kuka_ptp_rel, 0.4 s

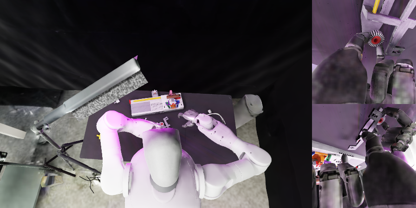R joints 67 -69 8 113 -102 12 -4, 389 -151 123, -4 26 -96, -94 -33 -6, 57, tips -51 -63 200, -49 -133 201, -26 -79 97, -5 -80 91, 14 -85 82. L joints 98 -16 -41 103 -136 -5 -3, 294 -65 37, 27 -3 -96, 2 -100 4, 26, tips -42 84 192, -42 122 193, -22 83 95, -3 85 90, 15 90 78. Camera 7 29 1301, 40 1 -91, 1 -100 -1

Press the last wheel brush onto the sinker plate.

R: GRIP(58.8)
L: PTP_REL {A1 2.36, A2 3.11, A3 -3.91, A4 -0.78, A5 2.74, A6 -2.93, A7 -2.80}
L: GRIP(0.0)
